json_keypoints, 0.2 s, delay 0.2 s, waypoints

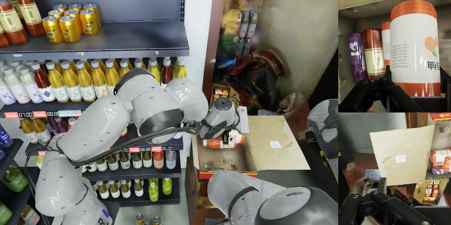R 289 -540 403, 47 2 -88, -4 100 0, 89. L 496 -252 154, 37 -18 -91, -93 -9 -36, 63. Camera -314 -95 1022, 73 12 -68, 17 -99 0
{"right": {"points": [232.2, -542.5, 508.1, 291.3, -594.2, 402.4, 286.8, -485.5, 402.6]}, "left": {"points": [451.4, -230.1, 263.0, 456.9, -255.4, 138.7, 534.4, -248.3, 168.5]}}

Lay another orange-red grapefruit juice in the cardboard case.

{"right": {"points": [232.5, -542.5, 507.9, 291.1, -595.0, 402.2, 287.1, -486.2, 402.1]}, "left": {"points": [443.6, -241.7, 258.1, 467.9, -267.5, 141.3, 508.9, -262.9, 157.2]}}
